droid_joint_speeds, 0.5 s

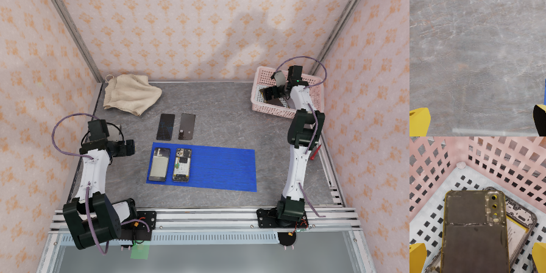R joints -10 146 130 -38 -17 -23, 626 -361 53, 60 19 -78, 32 -95 2, 90. L joints 20 65 45 -41 6 10, 270 365 110, 49 4 -87, 8 -100 0, 86. Camera -166 27 945, 50 -2 -86, -1 -100 2

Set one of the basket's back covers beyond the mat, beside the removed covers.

[0.00, 0.08, 0.01, 0.04, 0.00, -0.02, 0.02, 0.00, 0.00, 0.00, 0.00, 0.00, 0.00, 0.09]
